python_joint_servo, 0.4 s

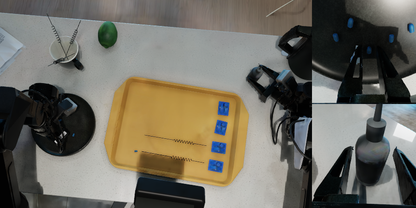R joints -3 160 -101 -63 56 -12, 585 -226 43, 58 80 -17, 81 -58 1, 51. L joints 6 117 -47 2 0 38, 297 366 21, 2 0 -100, -53 -85 -1, 16. Camera 144 24 1118, 26 4 -96, 17 -99 0
right.servo_j([-0.049, 2.800, -1.755, -1.101, 0.977, -0.208])
right.gripper.move(0.051)
left.servo_j([0.108, 2.039, -0.820, 0.027, -0.006, 0.657])
left.gripper.move(0.016)

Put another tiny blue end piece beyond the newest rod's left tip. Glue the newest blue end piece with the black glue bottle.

right.servo_j([-0.039, 2.812, -1.775, -1.092, 0.968, -0.209])
right.gripper.move(0.022)
left.servo_j([0.108, 2.049, -0.819, 0.021, -0.002, 0.657])
left.gripper.move(0.000)
